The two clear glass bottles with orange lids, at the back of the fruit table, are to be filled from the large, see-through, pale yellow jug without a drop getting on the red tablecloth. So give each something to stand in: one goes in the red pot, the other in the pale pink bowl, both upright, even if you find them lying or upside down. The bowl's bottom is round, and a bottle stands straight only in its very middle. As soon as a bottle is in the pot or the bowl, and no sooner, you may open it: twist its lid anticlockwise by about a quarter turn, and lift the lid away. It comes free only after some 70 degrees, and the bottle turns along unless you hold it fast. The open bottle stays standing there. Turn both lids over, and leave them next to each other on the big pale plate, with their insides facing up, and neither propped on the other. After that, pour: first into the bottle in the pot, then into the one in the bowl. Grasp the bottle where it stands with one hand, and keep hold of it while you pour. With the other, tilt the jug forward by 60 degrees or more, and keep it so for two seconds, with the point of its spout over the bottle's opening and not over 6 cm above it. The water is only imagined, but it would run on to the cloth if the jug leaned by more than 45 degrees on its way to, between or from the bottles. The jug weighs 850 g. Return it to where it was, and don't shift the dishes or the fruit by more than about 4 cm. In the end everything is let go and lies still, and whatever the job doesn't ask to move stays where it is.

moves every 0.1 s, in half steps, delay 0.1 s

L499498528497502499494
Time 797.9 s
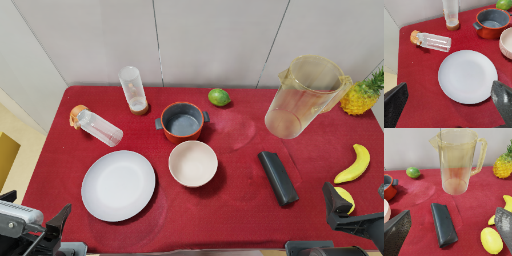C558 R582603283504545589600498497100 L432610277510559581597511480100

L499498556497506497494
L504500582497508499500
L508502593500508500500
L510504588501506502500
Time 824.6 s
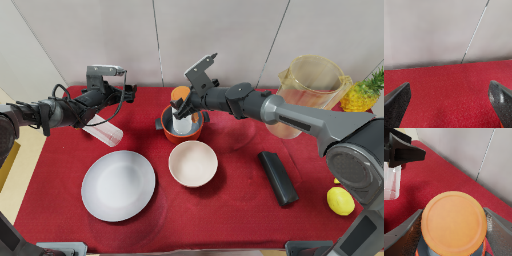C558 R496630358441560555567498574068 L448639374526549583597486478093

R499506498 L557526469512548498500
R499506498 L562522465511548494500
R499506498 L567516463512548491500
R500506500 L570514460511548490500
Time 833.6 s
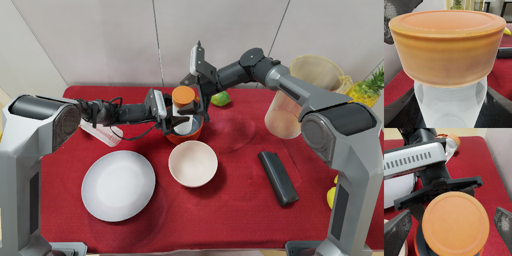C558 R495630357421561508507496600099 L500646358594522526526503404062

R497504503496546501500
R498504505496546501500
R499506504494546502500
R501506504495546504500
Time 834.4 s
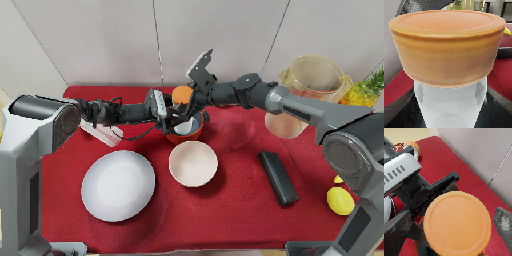C558 R495630358433560543552497585099 L500646358594522526526503404062

R505506502496532501500
R506506500496524501500
R506506500496514501500
R503506497496508501500
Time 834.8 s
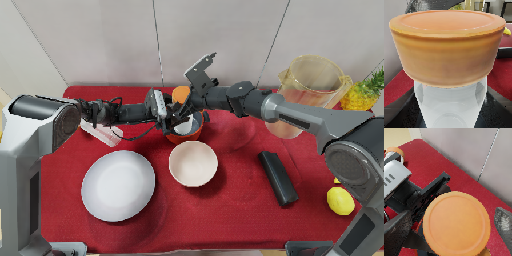C558 R496630358440560553565498576099 L500646358594522526526503404062

R503508497498504501460
R503508497498504501460
R501508496497502499466
R498506494497500499485
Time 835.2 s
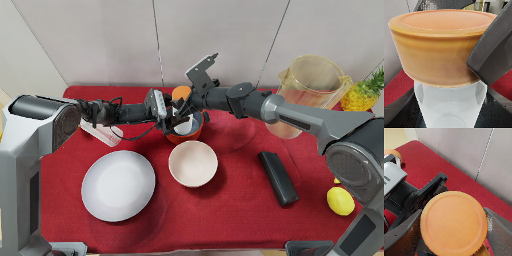C558 R496630359441560555568498574068 L500646358594522526526503404062

R501506496497500499485
R499506496499498498485
R496504495499488498490
R496504495499480498490
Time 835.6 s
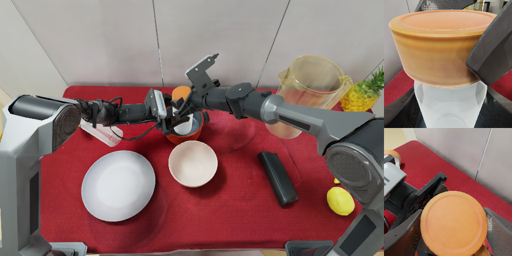C558 R496630359442560555568499573068 L501646358594522526526503404062

R494504494500466500490
R491504493500458500490
R490502491500452500490
R493502492499452498490
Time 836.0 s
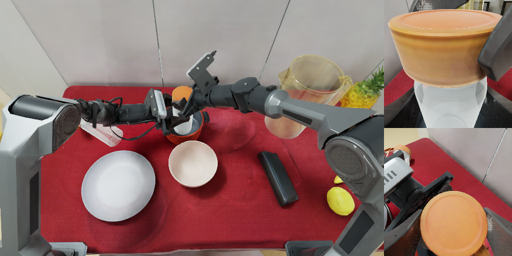C558 R496630359434560546556499583068 L501646358594522526526503403062

R493502492501452497490
R493502492499452498490
R493502492500452500490
R495502491500452500490
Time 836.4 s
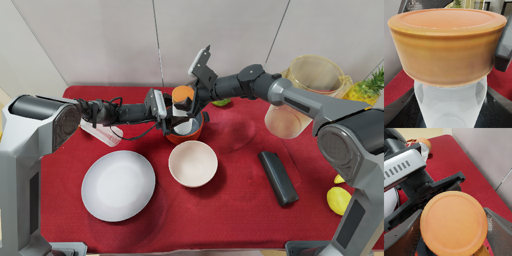C558 R496630358425560528534497594068 L500646358594522526526502404062

R494502489500452500490
R496502489500454500490
R496502489500456500490
R496502489500458500490
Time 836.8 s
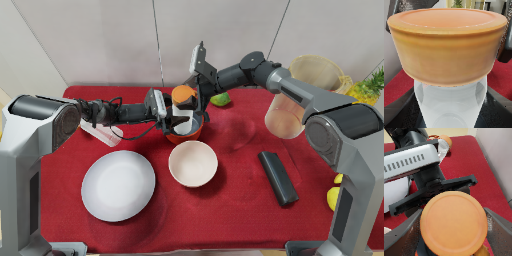C558 R495630358421560510510497599068 L500646358594522526527502404062

R497502491497468499490
R497502491498476501490
R497502492498486501490
R497502492496492501490
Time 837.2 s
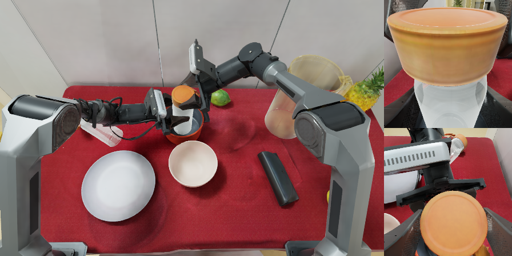C558 R495630358421561498494496600068 L500646358594522526527502404062

R497498492
R497492492
R497484492496500501490
R497476492496504501490
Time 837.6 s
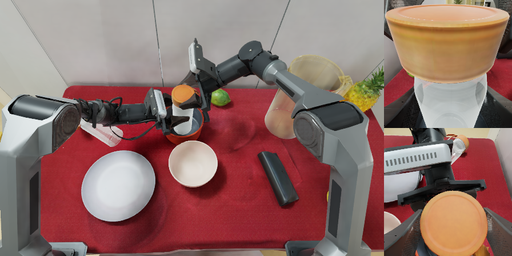C558 R495629358421561497493496600068 L500646358594522526527502404062

R497464492496508501490
R498454494498512501490
R496462495498510501490
R496470495498508501490
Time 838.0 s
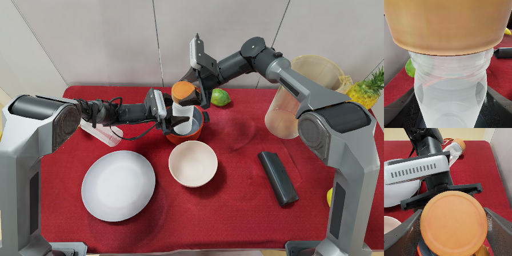C558 R495624358421561500497496600068 L500646358594522526526502404062

R497484497
R500492500
R501494504
R502494506
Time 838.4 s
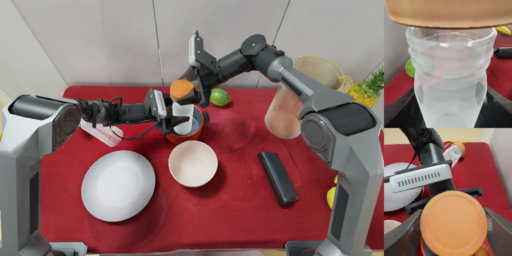C558 R495622356421561500499498600068 L500646358594522526526502404062

R502494506
R502494506
R502494506
R501494504
R501496504
hold
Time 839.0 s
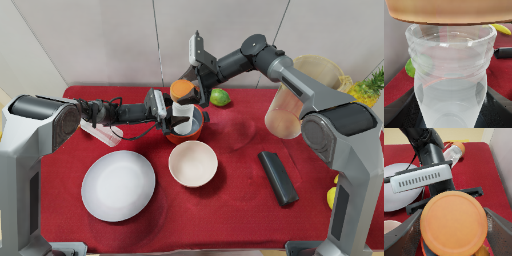C558 R495622356421561501499498600068 L500646358594522526526502404062

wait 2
R502492493492506503490 L500500500500500500538
R503484486484510504490 L500500500500500500538
R504478475472518506490 L502496499499500498527
R504474469464522507490 L503484497501502496507
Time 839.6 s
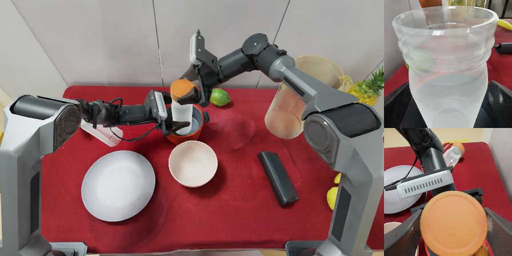C558 R495620355420561501502502600068 L500649358593525527527503404095

R500474466460524508490 L487476494
R500474464458524509490 L471472489501498496500
R497474463457524511490 L452462484500492494500
R495476462457524511490 L436452481500486494500
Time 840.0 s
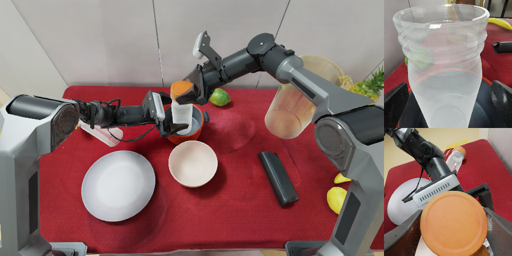C558 R496616350418558500516522596068 L497649357593526527528502404099

R491478463458524509490 L437436474499478492491
R490480465460524508490 L444424469498472488491
R491486476470516506490 L464434477498478490495
R489488474471514508490 L480430473495478485500
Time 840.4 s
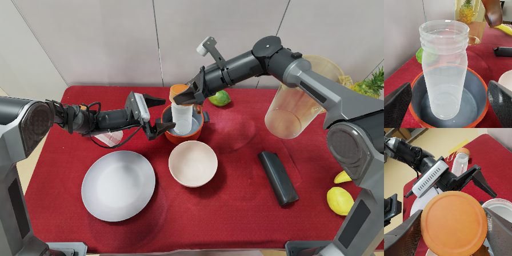C558 R496612345416554499527543586068 L487642352589525537539498408091

R488490472471516508490 L490424465489478481500
R489492474472514506490 L494430466489480481500
R488490472472514506490 L502428459486482478500
R488490472470514506490 L510428452483482476500
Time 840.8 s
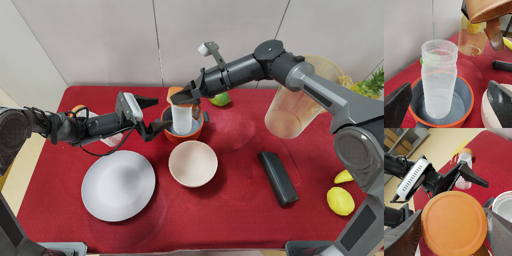C558 R495610342414552499533555577068 L484632346586522546549490413090

R489492474473514508490 L511434454484484478500
R487492475469514509490 L512436451483484476500
R486492473467516508490 L510438445482482473500
R488494479472514506490 L508452457484486478500
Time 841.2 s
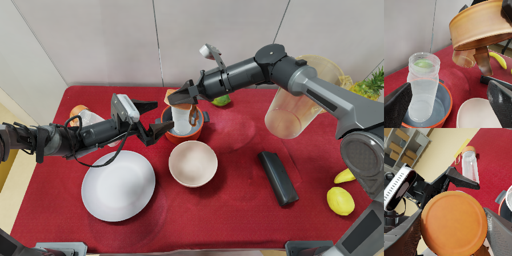C558 R493608338413549499537567564068 L486623337584517551554477419090

R487492477470514506490 L507450455483484476500
R489492474465516508490 L506448451482484473500
R488492472459520511490 L504446445478480468500
R488494472459520511490 L499448451478480468500
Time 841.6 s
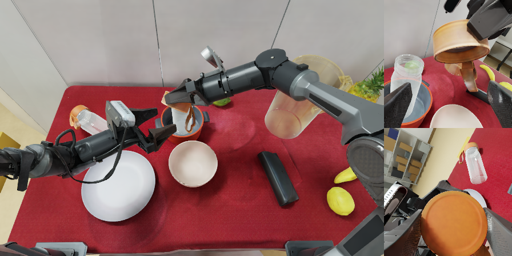C558 R492607335411545499539578548068 L488616328582512556556462426090

R491496480471514508490 L497460469485486476500
R491496482473512508490 L492464477485486476500
R492496484471512508490 L491466480486484478500
R492498484472512506490 L491468482486486479500
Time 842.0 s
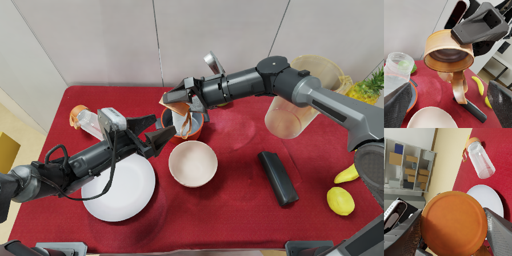C558 R491606332409541500540587530068 L488610322578508562556448435090

R493498486472512506490 L489470487486486479500
R495498487477510506490 L488474491486486479500
R495498487477510506490 L489476493489486481500
R495500487479508506490 L490478495489488483500
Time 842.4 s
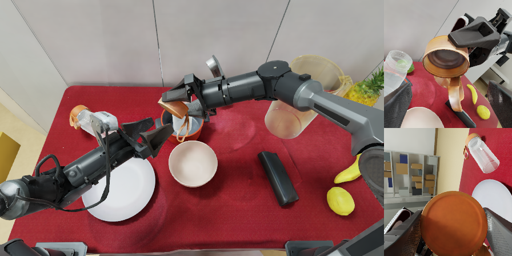C558 R491605330408539501539591515068 L486607320574505567555439444090

R495500487473512508490 L490480497491490486500
R495498487467516510490 L490482497491492486500
R497498486462518512490 L493486498495494491500
R498498488458518513490 L496490499497496492500
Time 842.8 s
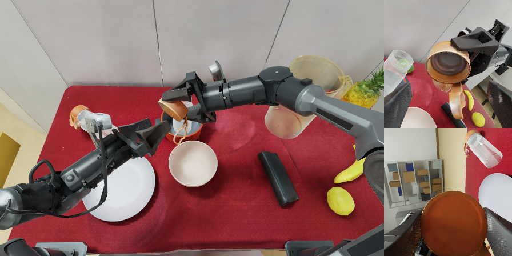C558 R491604329407536503536593499068 L485605319571504571554433450090

R498498490460518512490 L498490501
R502498493462518512490 L500490500
R501500496471514508490 L500490500
R501500496481508507490 L500490500
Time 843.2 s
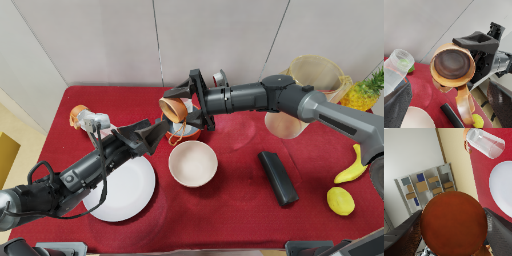C558 R491604328405531507529593476068 L485605319570505571554431451090

R499502496489504504490 L500490500
R499502496494502502490 L500492500
R499502496 L502494499
R499502496 L502496499
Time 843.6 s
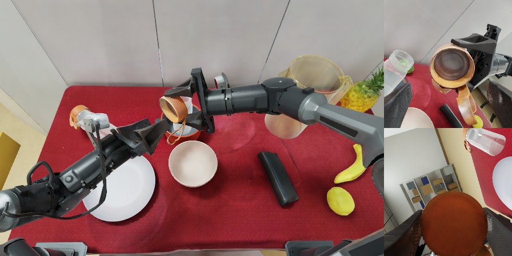C558 R491604328405530508526592470068 L484604319570504572554431452090

R498502494 L500496500
R498502494
R499502496
hold
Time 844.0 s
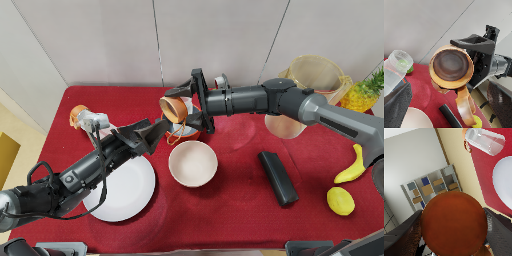C558 R491604328405530508526591469068 L485604319570504572553431452090

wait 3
L509498507
L519498517503502501500
L527496528
L534498536
L539500537502502499500
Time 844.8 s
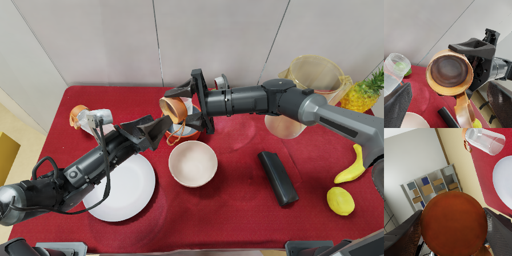C558 R491604328405530508526591469068 L487603321570502571553431451090

L537502538
L531502531
L527500527
L518502519
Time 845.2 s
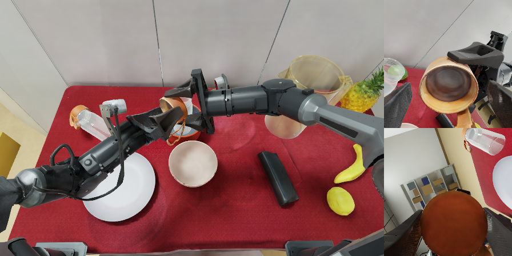C558 R491604328405530508526591469068 L492602327571501571551430450090

L513506512
L507508508
L506508506
L504508505501500504461
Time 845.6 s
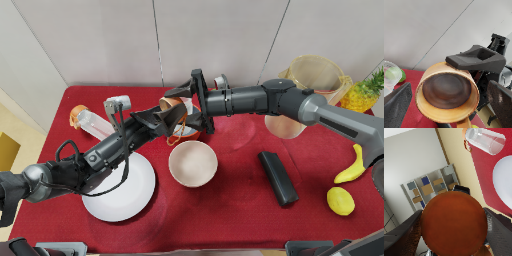C558 R491604328405530508526591469068 L494602328571500571551430449090

L504508505501500504461
L504508505501500504475
L505504502501502502484
L504504501501502502484
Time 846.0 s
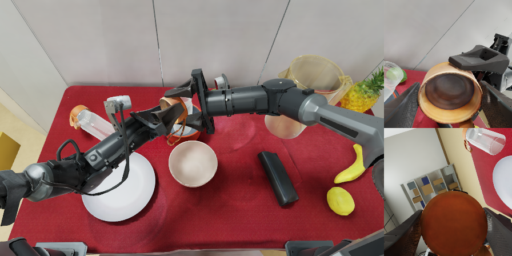C558 R491604328405529508526592469068 L493602329570500571551431450068

L504504501501500502484
R497500499498498501523 L502504499
R497500497498498501523 L502502499
R497500499498500501517
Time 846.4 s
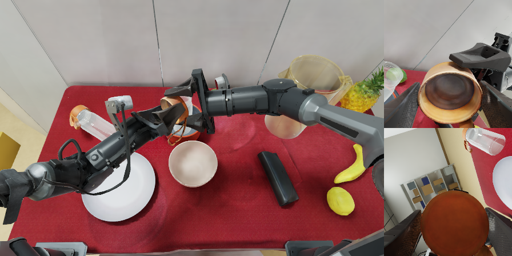C558 R491604328405529508526592469080 L494603329571501571552431449068

R501500504
R504500505
R504502505
R504502505
R501502504
hold
R522496501
R542490500 L500498500
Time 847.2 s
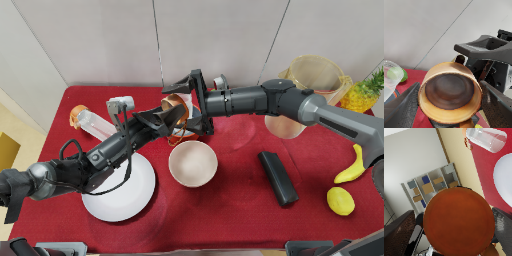C558 R491604327405529507525591469090 L494603329571501571552432449068

R564484496503500497500 L490502489498500501490
R574480486507496495500 L480506480497500503490
R561490476516492490500 L472522470491498512490
R548500468522488486500 L470540464489498521490
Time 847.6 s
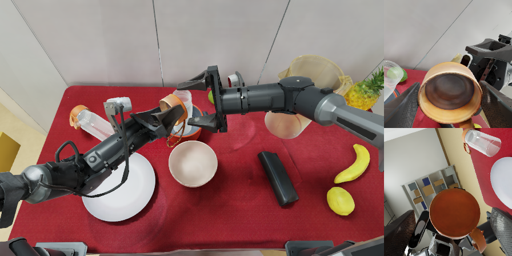C558 R500601328405530509526592470090 L493603327571502571553432449068

R533512467530484478500 L471560468482496532490
R524520468536482476500 L472574470480496539490
R521526471539482473500 L471582472477496542490
R518528472539482473500 L466584472476494545490
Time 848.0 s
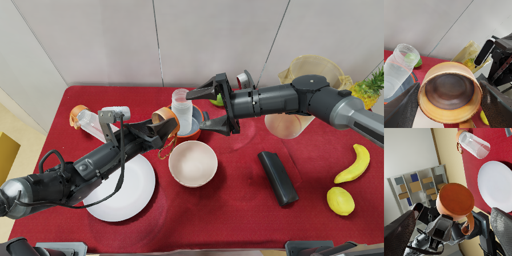C558 R505603323408538507536592485090 L488610322567519571564436457068

R519528476541482472500 L463582473474496546490
R517528477541482472500 L458582473473496544490
R517528477541482472500 L456580473473498544490
R517528477541482472500 L456574473473500542490
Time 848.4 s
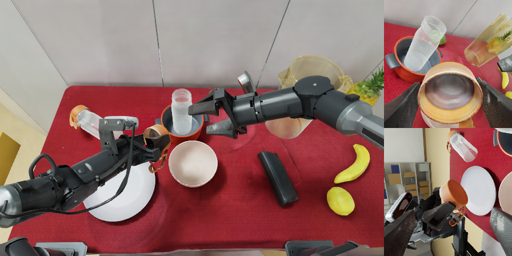C558 R508607320413548507549587507090 L482623318558544569579448467068

R518528481541480472500 L456568471473500542490
R521528482541480472500 L454562472472502540490
R522526484541480472500 L451560471472504540490
R520524484541480472500 L449558470471504538490
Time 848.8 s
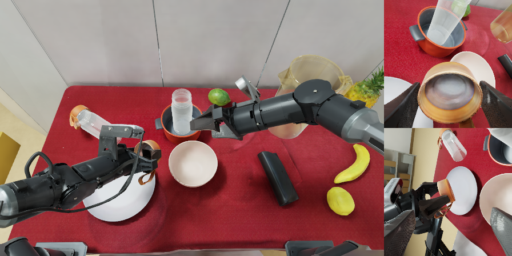C558 R510611317419558509558576529090 L475634313546566559589462474068

R521522486541480472500 L444558469471504538490
R521522488541480472500 L444558467469506537490
R521522488541480472500 L441558466464506536490
R522522490544480474500 L440556464464508536490
